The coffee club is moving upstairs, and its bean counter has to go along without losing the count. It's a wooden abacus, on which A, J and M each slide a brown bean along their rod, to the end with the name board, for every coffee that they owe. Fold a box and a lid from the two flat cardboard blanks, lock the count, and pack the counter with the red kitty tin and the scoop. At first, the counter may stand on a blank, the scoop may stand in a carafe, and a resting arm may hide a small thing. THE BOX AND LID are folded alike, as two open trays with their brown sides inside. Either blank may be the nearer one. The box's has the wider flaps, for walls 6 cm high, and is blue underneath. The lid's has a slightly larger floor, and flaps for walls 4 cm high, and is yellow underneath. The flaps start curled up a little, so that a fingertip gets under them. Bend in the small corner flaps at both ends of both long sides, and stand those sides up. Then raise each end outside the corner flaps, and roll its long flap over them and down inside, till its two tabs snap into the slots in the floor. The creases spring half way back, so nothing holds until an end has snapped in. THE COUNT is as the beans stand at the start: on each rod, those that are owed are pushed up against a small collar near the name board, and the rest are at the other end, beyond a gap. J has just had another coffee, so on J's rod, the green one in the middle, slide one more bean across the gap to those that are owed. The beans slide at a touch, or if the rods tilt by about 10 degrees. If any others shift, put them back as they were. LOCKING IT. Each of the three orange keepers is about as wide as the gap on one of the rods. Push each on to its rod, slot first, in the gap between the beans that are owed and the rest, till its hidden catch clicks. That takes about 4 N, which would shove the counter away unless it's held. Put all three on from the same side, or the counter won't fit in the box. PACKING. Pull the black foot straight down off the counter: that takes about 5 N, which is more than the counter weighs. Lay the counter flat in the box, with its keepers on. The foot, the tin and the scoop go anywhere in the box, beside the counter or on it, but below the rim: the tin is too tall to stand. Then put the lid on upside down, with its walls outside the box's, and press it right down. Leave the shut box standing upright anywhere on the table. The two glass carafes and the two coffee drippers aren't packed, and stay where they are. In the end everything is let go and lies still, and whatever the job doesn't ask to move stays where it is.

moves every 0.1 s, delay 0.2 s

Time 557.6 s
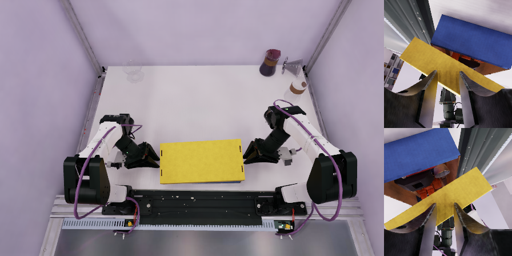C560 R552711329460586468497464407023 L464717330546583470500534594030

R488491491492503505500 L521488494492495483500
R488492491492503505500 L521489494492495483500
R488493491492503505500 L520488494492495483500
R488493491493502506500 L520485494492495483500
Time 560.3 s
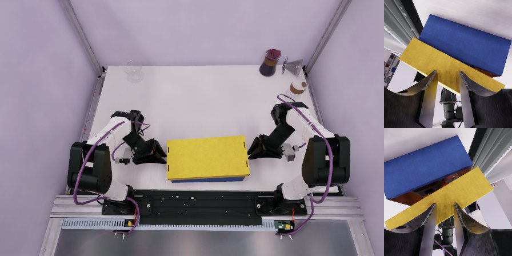C560 R558716336457584466497462408023 L470720336546583469499536593030

R489495493494503511500 L522480498494497491500
R488495493493503512500 L521480498495497492500
R488494493493503513500 L521481497495497492500
R487493493493503513500 L520482496494497493500
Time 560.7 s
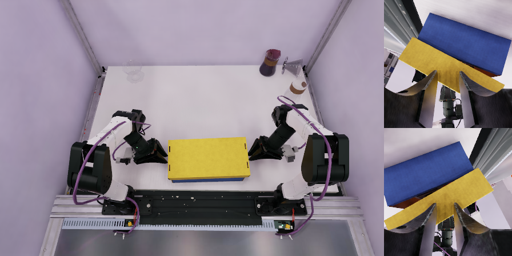C560 R559719336456583467499462407023 L471720336545584469497536593030

R486490492493503512500 L519482496495498492500
R485486492493504512500 L518482496495498492500
R484484492493504511500 L517482496495498492500
R484483491492504511500 L517482496495498492500
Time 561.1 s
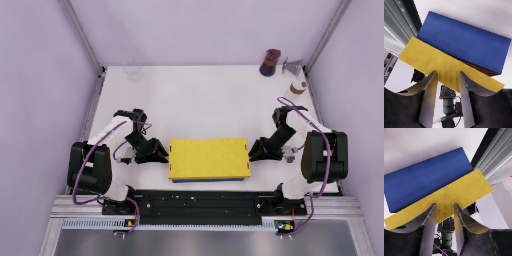C560 R560721336456583467500463407023 L472720336545584469496537593030

R484483491492504511500 L517482496495498492500
R484483491492504511500 L517483496495498492500
R484483491492504511500 L517483496495498492500
R484483491492504511500 L517483496496498492500
R484484493490504511500 L517485498494498491500
R484484495488504510500 L517487500492498490500
R484485497486504509500 L517489502490498490500
R484483499486505509500 L517491503488498489500
R484481499486505509500 L517491503488498489500
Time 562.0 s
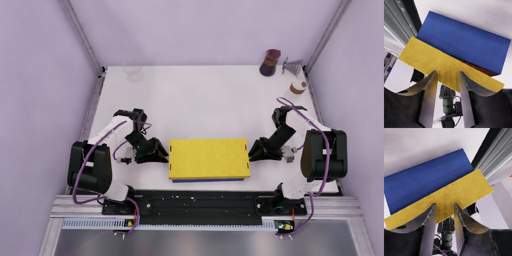C560 R560723337456582464501460408023 L472720337544583467495539592030

R484480497485505508500 L517489503489498488500
R484480495484505508500 L517487502489497488500
R484481495483505508500 L517485502489497488500
R484481494483505508500 L517485502489496488500
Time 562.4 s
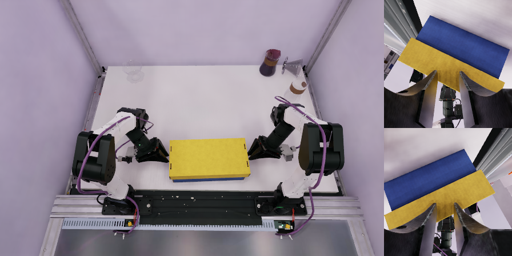C560 R560724339456581461501456410023 L472723338544581460496546589030

R484481494483506507500 L517485502488496488500
R484482493485506507500 L517487500490496487500
R484482492486506507500 L517488499491496488500
R484483491487506506500 L517489498493496488500
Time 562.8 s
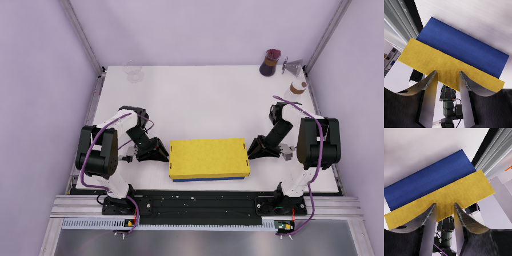C560 R560725339456578456501451413023 L472724338544578456496551586030

R483483491487506506500 L516490497493496488500
R483484490488506506500 L516492497493496487500
R483486490488505506500 L516494496492496487500
R484485490488505506500 L517492496493495488500
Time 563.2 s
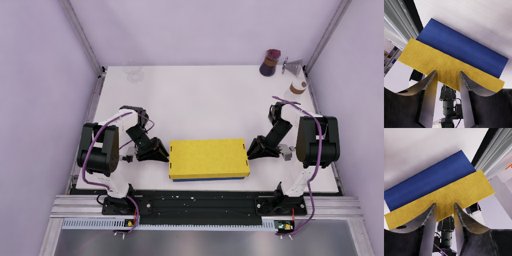C560 R559725339456577455500449414023 L471725339544577455497552585030

R484485490489505507500 L517490495493495488500
R485484490489505507500 L517487496493495488500
R485484490489505507500 L517486496493495489500
R485484490489505507500 L517485496493495489500
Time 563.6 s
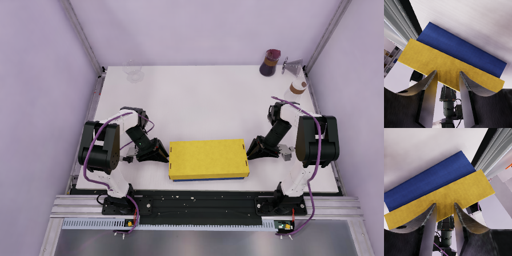C560 R559725339456577454499448414023 L471727339545577454498552585030

R485484490489505507500 L517485495492495489500
R484484490489505507500 L517485496493495489500
R485484490489505507500 L517485496492495489500
R494485491489505507500 L508486495492495489500
R504486491489505507500 L498488495492495489500
R512487491489505507500 L490488494493495489500
R519487491490504506500 L482491491492497492500
R519480488496498504500 L483487485497504496500
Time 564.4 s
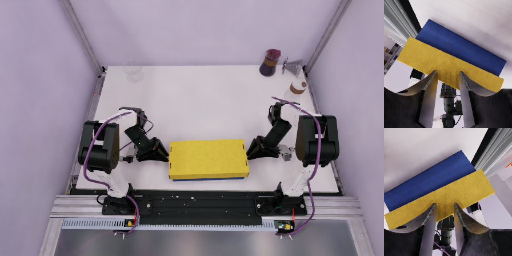C560 R560725340453575455499448415023 L471725341552574457498551586030

R514473485502492503500 L488481480501509498500
R509464484507486502500 L493473478506514500500
R507458485512484501500 L494466480511515501500
R506455485514484501500 L495463482513516503500
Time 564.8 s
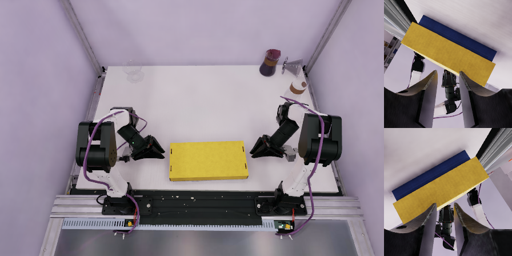C560 R564724341449576459501453412023 L467723342555574462502545590030

R505457482514483501500 L495464482513517503500
R503461480513483501500 L497469481512517504500
R502464481513483500500 L499472480512518504500
R493477483514483500500 L508485481513518504500
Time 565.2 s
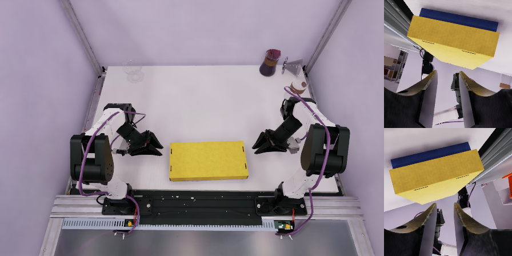C560 R565714343453583472513475404023 L466714343551582474512523597030

R485489485515483500500 L516495483514517505500
R476503487516484500500 L524508486515517505500
R472514490517485500500 L527518490516515505500
R474519495516488500500 L524524493515511505500
